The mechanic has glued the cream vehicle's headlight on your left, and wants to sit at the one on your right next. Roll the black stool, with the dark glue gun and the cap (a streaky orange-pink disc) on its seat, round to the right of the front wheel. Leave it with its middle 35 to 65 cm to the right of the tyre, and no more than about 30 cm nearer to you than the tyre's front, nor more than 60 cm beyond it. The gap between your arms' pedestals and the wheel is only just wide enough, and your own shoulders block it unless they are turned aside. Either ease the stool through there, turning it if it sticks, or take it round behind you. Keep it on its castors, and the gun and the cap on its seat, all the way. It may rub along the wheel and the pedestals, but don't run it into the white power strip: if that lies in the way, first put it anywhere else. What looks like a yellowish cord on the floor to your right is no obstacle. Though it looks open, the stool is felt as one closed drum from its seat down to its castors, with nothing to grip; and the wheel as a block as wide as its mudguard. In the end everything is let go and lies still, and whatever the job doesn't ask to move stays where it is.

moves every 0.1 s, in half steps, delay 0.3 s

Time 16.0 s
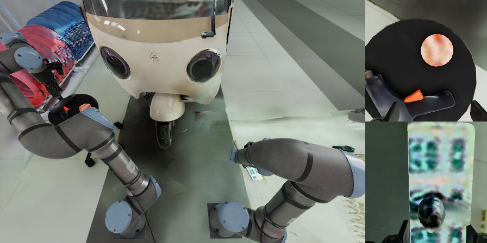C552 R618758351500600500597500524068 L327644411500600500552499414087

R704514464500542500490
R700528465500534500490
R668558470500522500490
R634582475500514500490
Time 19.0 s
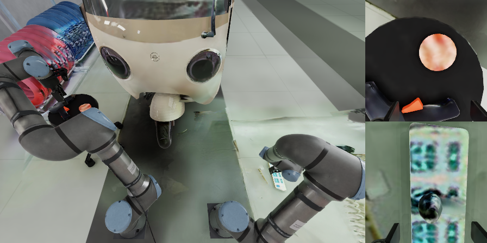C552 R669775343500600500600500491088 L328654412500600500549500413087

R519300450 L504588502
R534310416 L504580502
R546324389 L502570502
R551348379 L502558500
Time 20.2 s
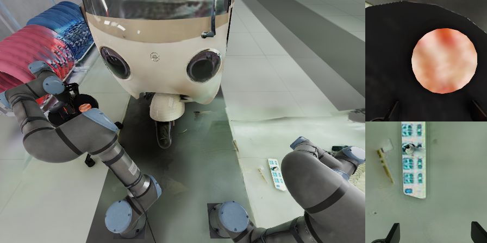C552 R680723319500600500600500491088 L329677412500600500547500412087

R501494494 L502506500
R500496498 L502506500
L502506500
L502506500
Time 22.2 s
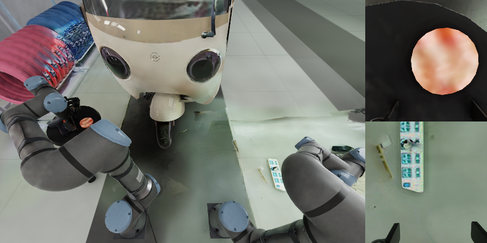C552 R681720316500600500600500491088 L344677380500600500544500410087

L614506389
L619506396
L625506404500506498500
L628506411
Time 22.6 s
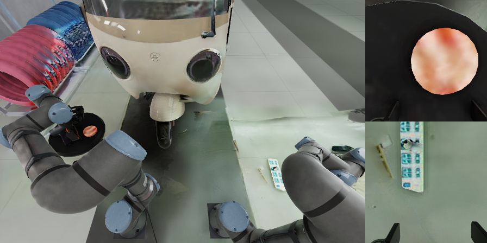C552 R681720316500600500600500491088 L356677366499600500542501409087

L631504419
L634504429500504498500
L637504437498504500500
L628504448
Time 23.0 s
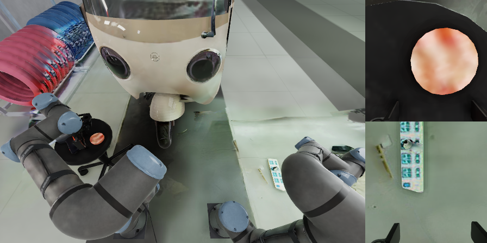C552 R681720316500600500600500491088 L370677354500600501541501409087

L619504459498504500500
L599506468
L584504476
L563504482
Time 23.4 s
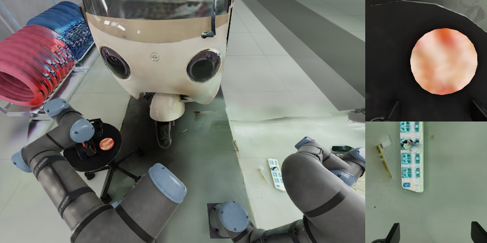C552 R681720316500600500600500491088 L386677346500600500539500408087

L547504487
L529504491
L518504494
L510504497
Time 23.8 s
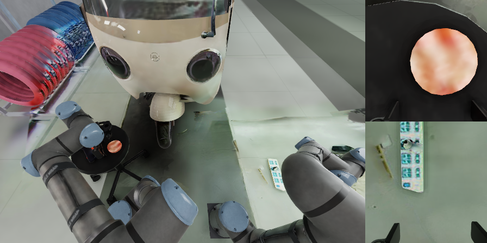C552 R681720316500600500600500491088 L396677343499600500538500408087

L506504497
L504504500
L504504500
L504504500
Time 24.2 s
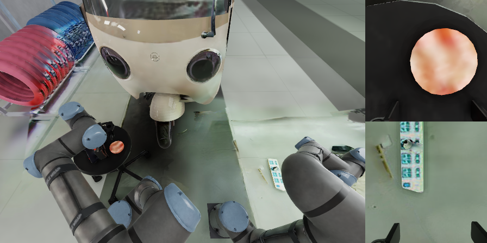C552 R681720316500600500600500491088 L399677342499600500538500408087

L504504500
L502504500
L502506500
L514506499
L526506500
L548506497
L566504498
L590504497
L608504496
L622504494
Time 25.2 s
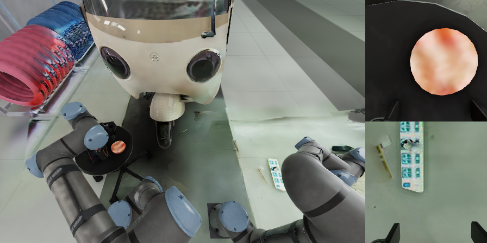C552 R681720316500600500600500491088 L401678342499600500538500408087

L628504492
L632504491
L634504489
L636504489
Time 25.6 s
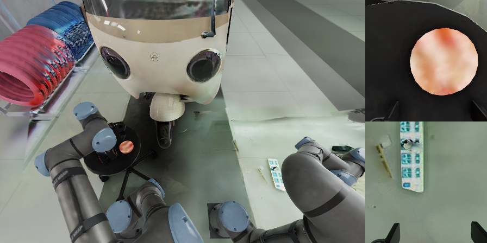C552 R681720316500600500600500491088 L413678342499600500538500408087

L636506489
L636506489
L636506489
L636504489
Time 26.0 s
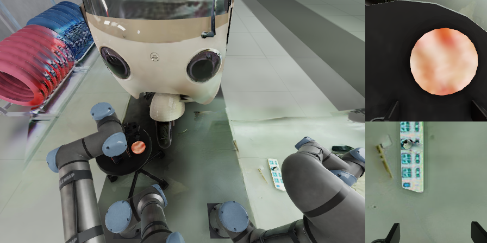C552 R681720316500600500600500491088 L429678341499600500538500408087

L636504489
L635504485
L635504483
L635504479
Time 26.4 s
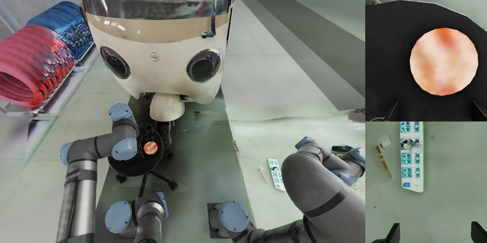C552 R681720316500600500600500491088 L445678340499600500538500408087

L634504475
L634504471
L633504467
L631504465
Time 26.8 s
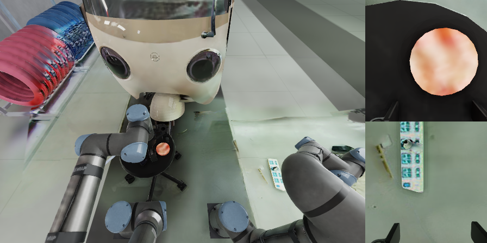C552 R681720316500600500600500491088 L461678339500600500538500408087

L631506463
L631506463
L631506461
L631506463
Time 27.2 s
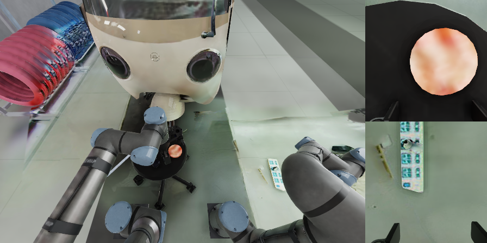C552 R681720316500600500600500491088 L477678335500600500538501408087

L633506463
L634506469
L634506475
L634506489
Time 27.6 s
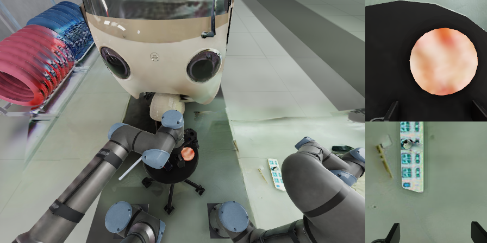C552 R681720316500600500600500491088 L493678331500600500538500408088

L635506499
L632506516
L631506530
L629506542
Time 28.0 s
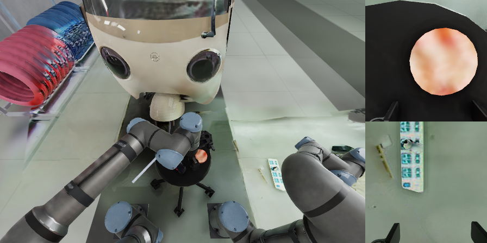C552 R681720316500600500600500491088 L509678329500600500538500408088

L625506550
L628508556
L628508558
L634508558
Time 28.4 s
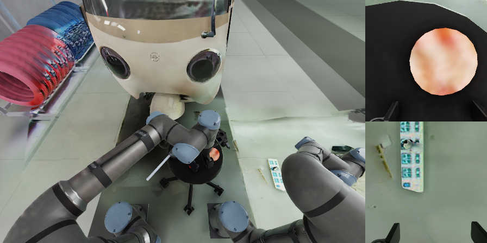C552 R681720316500600500600500491088 L524678332500600500538500408088

L640508555
L647508548
L652508540
L657510527
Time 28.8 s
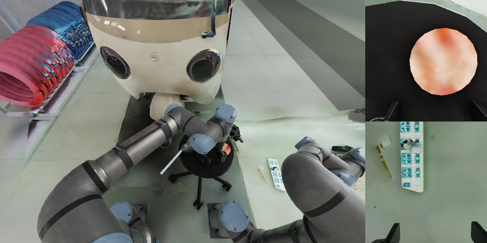C552 R681720316500600500600500491088 L540678339500600500538500408088

L661510519
L662510509
L663510503
L650510498
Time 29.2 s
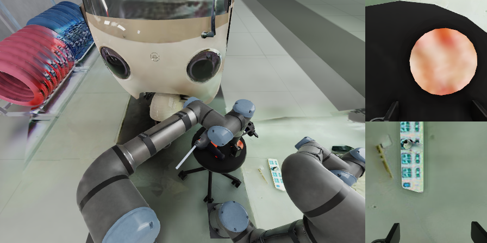C552 R681720316500600500600500491088 L557678344500600500538500408088

L640510497
L616510495
L598510495
L574510495
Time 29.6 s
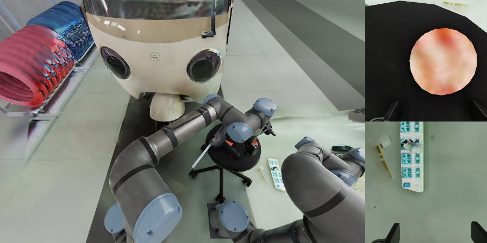C552 R681720316500600500600500491088 L577678346500600500538500408088

L556510495
L536510497
L522510496
L512510497
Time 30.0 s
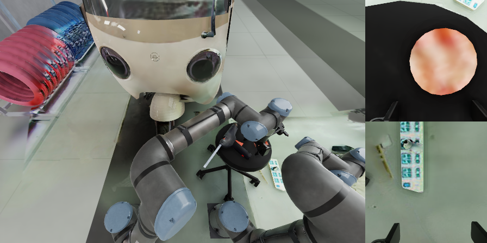C552 R681720316500600500600500491088 L589678345500600500538500408088

L506510497
L504510498
L502510498
L502510498
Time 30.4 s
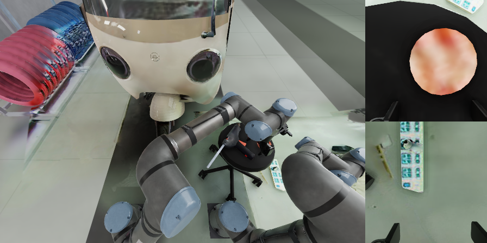C552 R681720316500600500600500491088 L592678345500600500538500408088

L502510498
L502492498
L502474498
L502438498
L502406498
L500376500
L500354500
L500356500
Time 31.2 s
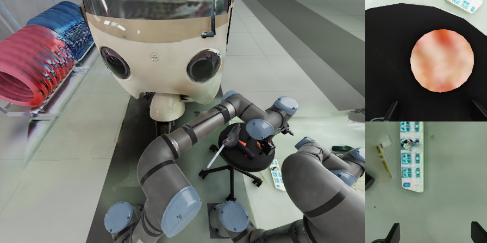C552 R681720316500600500600500491088 L592675345500600500538500408088

L500364500
L500392500
L500416500
L500448500
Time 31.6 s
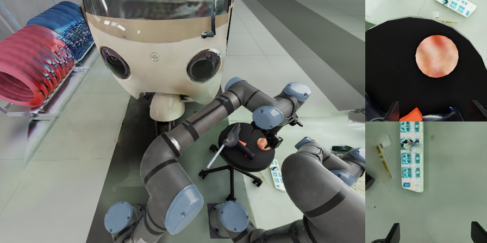C552 R681720316500600500600500491088 L592658345500600500538500408088

L500470500
L500486500
hold
hold
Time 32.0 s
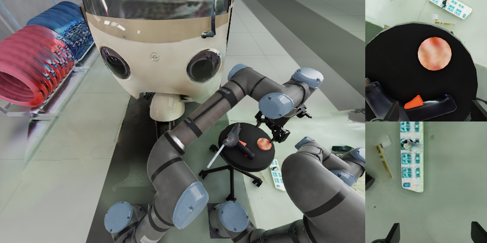C552 R681720316500600500600500491088 L592647345500600500538500408088

hold
L502504500
L500504500
hold
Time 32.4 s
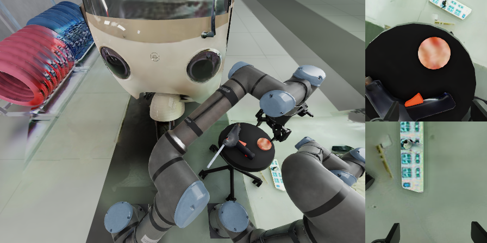C552 R681720316500600500600500491088 L592645345500600500538500408088

hold
hold
hold
hold
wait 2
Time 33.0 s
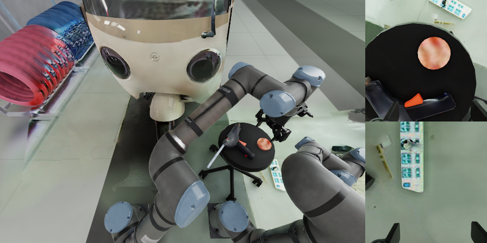C552 R681720316500600500600500491088 L592646345499600500538500408088

hold
hold
hold
hold
hold
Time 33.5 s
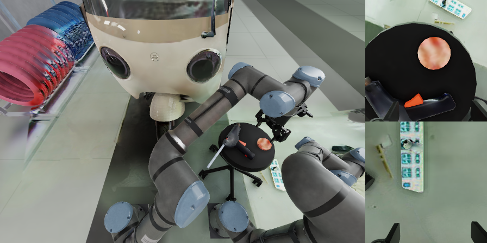C552 R681720316500600500600500491088 L592646345500600500538500408088

hold
hold
hold
hold
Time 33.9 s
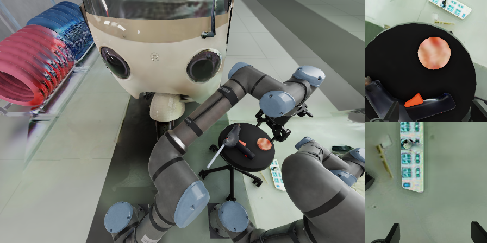C552 R681720316500600500600500491088 L592646345500600500538500408088

hold
hold
hold
hold
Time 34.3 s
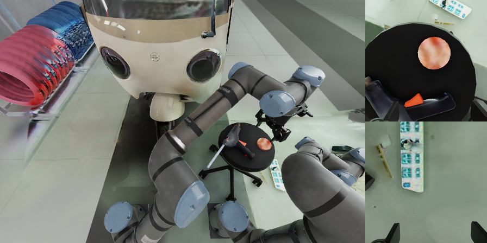C552 R681720316500600500600500491088 L592645345500600500538500408088

hold
hold
hold
hold
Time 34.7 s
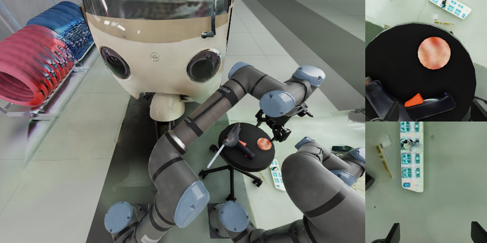C552 R681720316500600500600500491088 L592645345500600500538500408088

done
